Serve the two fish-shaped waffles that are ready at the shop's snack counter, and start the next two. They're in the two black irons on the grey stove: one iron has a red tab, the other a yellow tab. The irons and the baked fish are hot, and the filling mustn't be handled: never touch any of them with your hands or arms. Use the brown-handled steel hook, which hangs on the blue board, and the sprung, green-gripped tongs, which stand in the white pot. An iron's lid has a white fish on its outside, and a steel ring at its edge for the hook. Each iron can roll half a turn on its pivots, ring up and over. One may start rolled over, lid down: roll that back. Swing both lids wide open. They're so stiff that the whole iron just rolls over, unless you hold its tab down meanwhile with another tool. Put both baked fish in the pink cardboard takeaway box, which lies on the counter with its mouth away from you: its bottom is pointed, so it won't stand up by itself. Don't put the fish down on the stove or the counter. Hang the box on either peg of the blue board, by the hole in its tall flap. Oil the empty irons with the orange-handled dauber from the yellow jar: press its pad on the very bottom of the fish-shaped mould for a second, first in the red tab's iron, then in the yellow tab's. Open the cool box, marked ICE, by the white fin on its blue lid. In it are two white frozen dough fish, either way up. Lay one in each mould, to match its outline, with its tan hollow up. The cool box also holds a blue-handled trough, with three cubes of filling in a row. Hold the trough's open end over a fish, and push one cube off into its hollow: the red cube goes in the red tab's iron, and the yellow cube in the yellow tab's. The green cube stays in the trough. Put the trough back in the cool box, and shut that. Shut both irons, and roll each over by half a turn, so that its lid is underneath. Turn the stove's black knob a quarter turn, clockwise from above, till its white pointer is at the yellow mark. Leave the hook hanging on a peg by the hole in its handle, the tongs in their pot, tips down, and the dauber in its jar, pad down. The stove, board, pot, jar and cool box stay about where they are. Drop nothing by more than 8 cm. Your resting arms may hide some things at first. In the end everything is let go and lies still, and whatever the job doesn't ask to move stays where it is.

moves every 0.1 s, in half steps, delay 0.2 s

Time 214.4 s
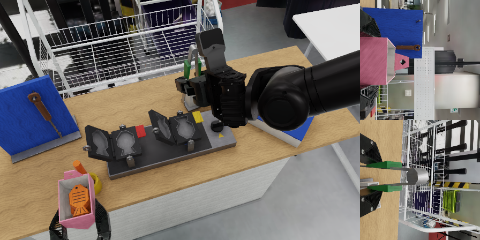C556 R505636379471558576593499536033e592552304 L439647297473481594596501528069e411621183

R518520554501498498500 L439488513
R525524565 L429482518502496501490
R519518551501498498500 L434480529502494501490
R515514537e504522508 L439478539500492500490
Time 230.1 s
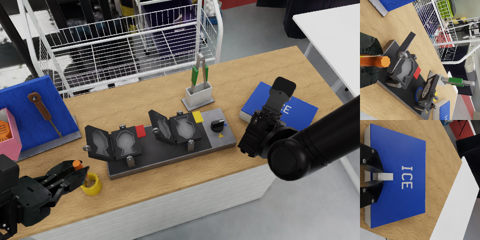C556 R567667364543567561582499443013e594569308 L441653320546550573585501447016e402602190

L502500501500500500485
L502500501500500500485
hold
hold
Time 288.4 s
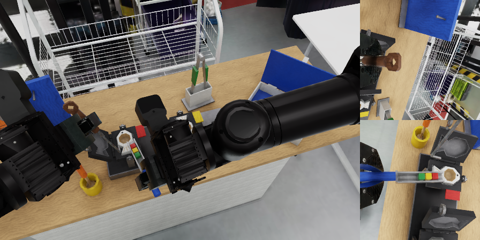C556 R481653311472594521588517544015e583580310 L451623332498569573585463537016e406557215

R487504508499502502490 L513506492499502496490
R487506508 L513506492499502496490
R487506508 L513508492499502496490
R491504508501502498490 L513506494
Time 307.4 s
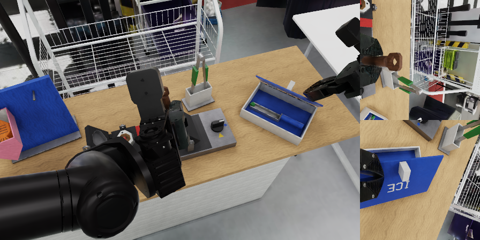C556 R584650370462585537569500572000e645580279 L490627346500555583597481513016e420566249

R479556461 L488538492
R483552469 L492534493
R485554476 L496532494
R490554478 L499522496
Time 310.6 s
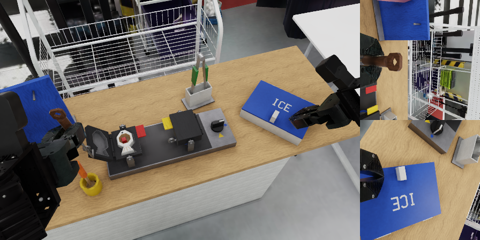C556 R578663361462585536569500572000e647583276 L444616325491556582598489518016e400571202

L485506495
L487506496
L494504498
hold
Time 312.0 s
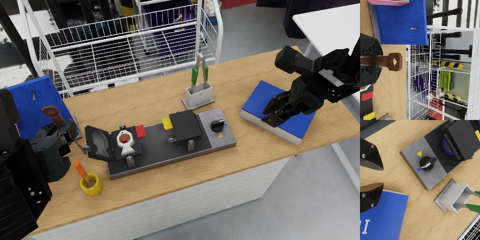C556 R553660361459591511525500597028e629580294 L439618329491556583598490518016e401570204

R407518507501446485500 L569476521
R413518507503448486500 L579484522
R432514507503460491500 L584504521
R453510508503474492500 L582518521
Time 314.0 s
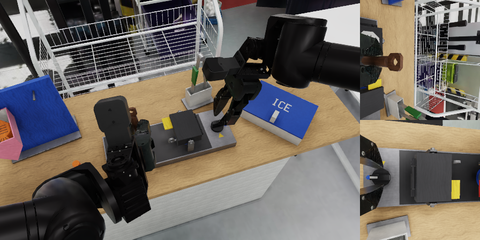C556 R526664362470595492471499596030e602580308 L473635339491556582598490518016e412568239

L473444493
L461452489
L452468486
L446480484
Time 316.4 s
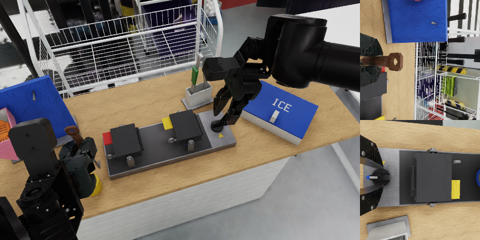C556 R526664362470595492471499596030e602580308 L444630325484556581597492525016e400573209

L432524553498488506490
L421538567498486506490
L418542570498484506490
L419542568498484506490
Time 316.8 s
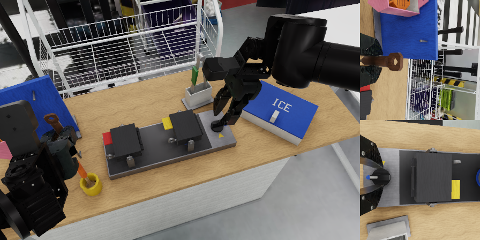C556 R526664362470595492471499596030e602580308 L429632335474555579594496534016e402571214

L436534553499488504490
L449526538499490502490
L475514519
L494506506
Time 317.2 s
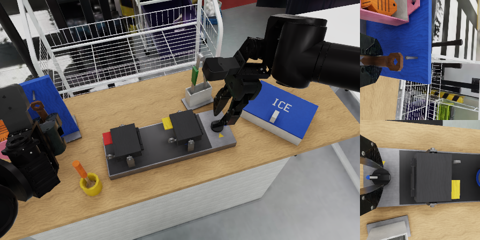C556 R526664362470595492471499596030e602580308 L416638346465555576591499542016e404571223

hold
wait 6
R502516501499500497500 L497500508
R501534503 L495502515504502501490
R503540499 L490504524
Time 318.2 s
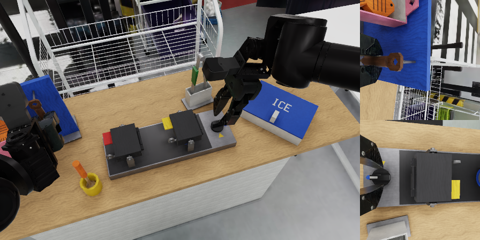C556 R526665362471595492471499596030e601581308 L415639348465555575590499543016e405571226

R504538499 L485510527
R502520501 L484510524
R500508500 L487512519
R499500502500498500470 L492508510
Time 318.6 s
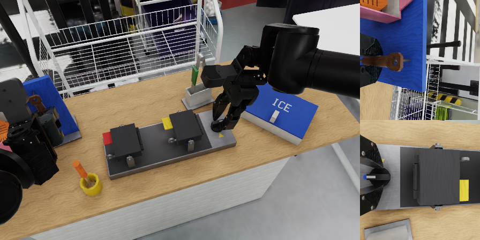C556 R526671362471595491471500596030e600583308 L413640353465554577591499542016e406572229

R500500500500498500470 L497502503
R502502501500500500479
R501502498498500499491
R501502498498500499491
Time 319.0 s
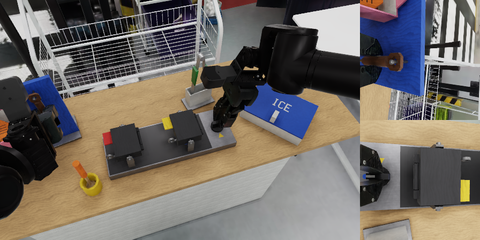C556 R526671362471595491471500596010e600583309 L412641354465554577591499542016e406572230

R503502499500500500491
hold
hold
hold
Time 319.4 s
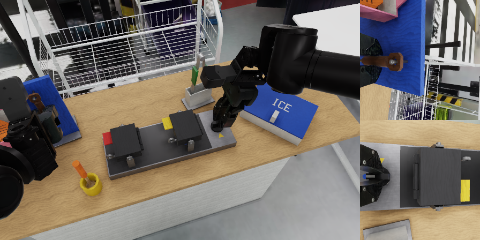C556 R526671362471595491471500596010e600583309 L412641354465554577591499542016e406572230

hold
R501502498500512500491
R500502500500526500491
R500502500500540500491
R500502500500550500491
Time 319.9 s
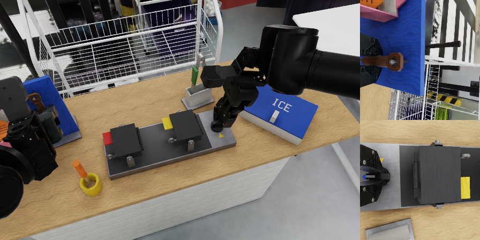C556 R526671362470595494480500598010e600583308 L412641354465554577591499542016e406572230

R500502500501554498491
R500502500501554498491
R500502500500554500491
R502502501500554500491
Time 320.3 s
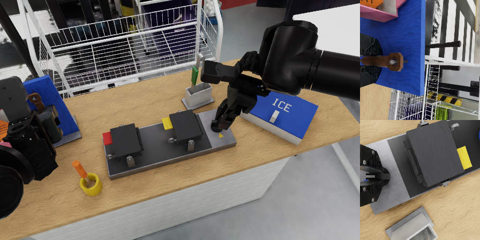C556 R526671362471595506519500598010e600586308 L412641354465554577591499542016e406572230

R502502501500554500491
R502502501500556500491
R502502501497556501491
R502502501497558501491
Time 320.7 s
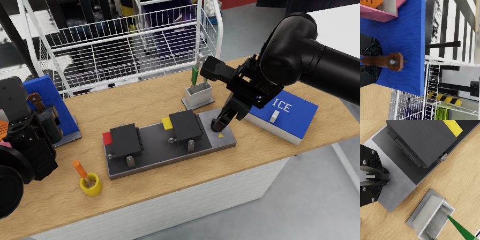C556 R526671362475595516550499586010e599592308 L412641354465554577591499542016e406572230

R502502501497562501491e509526492
R502502501499566502491e518522491
R504502501500562500491
R502502501500550500491
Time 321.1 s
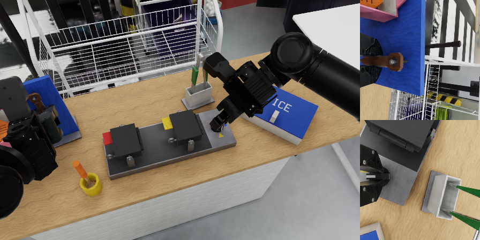C556 R526671363484595526584500555010e598601307 L412641354465554577591499542016e406572230

R502502501500536500491
R502502501500528500491
R502502501500514500491
hold
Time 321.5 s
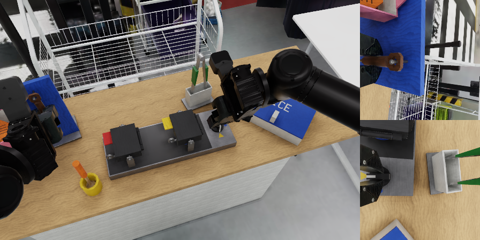C556 R527671363492595529596500528010e600604305 L412641354465554577591499542016e406572230

hold
hold
R501502503500500500523 L500500500500500500525
R499502502500500500523 L500500500500500500525
R500500500500502500520 L500500500500500500522
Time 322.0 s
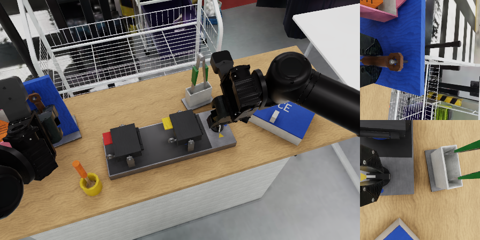C556 R527671363492595529596500527012e601605305 L412641354465554577591499542018e406572230

R498498499500500500509 L500500500500500500509
hold
hold
R497498501
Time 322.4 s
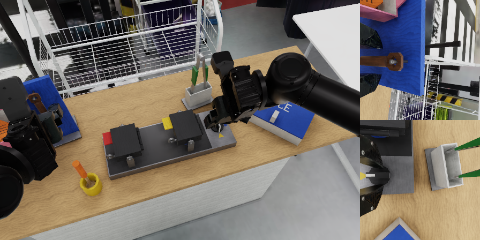C556 R527672363493595529596499527032e601605305 L412641354465554577591499542039e406572230

R497498501
R498498499
R496498499
R498476499 L509486478
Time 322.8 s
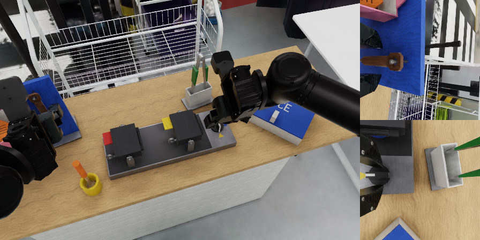C556 R527672363493595529596499527032e601605305 L412641354465554577591499542039e406572230

R498452499 L518470458
R503440505 L522470459
R508446507 L518480472
R509456505e515454507 L511488478
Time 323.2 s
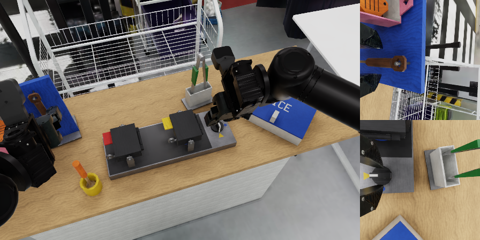C556 R527666363493595529596499527032e601603305 L414638349465554577590498543039e405571226

R505464504e515452507 L508488484
R507474504 L506492489
R504480501 L502496494
R504482501
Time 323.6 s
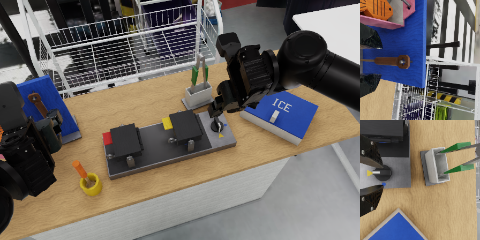C556 R529658364492595529596500527032e603596306 L416635345465554577591498542039e403570222

R503482503e506468502
R504482501e508464503
R505482504
R502484501
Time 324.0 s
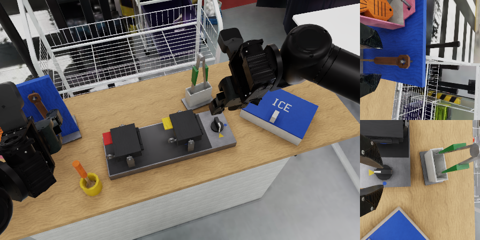C556 R530655364492595529596500527032e604593307 L416634344465554577591498542039e403570221

R502488501
R502494501e502482501
Re502484501
hold
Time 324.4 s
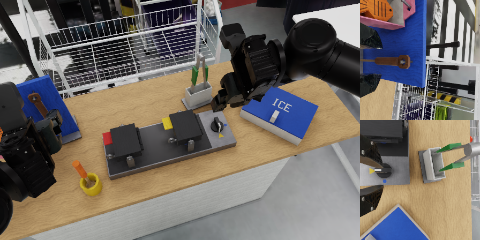C556 R530653364492595529596500527032e605590307 L416634344465554577591498542039e403570221

hold
hold
hold
hold
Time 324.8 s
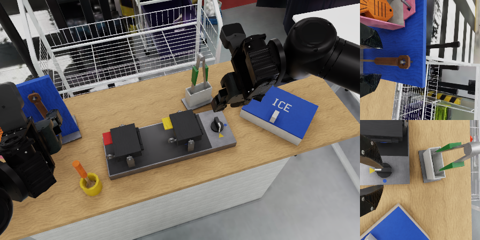C556 R530653364492595529596499527032e605588307 L416634344465554577591499542039e403570221

hold
hold
hold
hold
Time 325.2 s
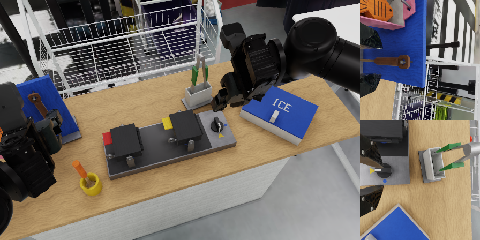C556 R530653364492595529596499527032e605588307 L416634344465554577591499542039e403570221

hold
hold
hold
hold
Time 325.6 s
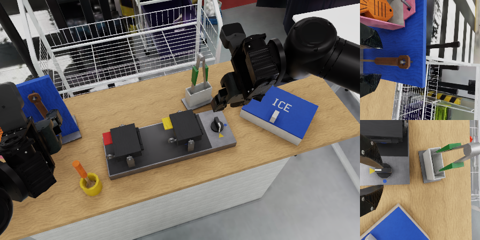C556 R530653364492595529596499527032e605588307 L416634344465554577591499542039e403570221

hold
hold
hold
hold
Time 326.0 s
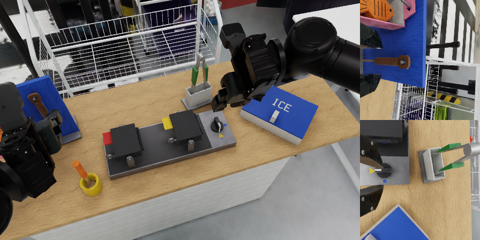C556 R530653364492595529596499527032e605588307 L416634344465554577591499542039e403570221

done
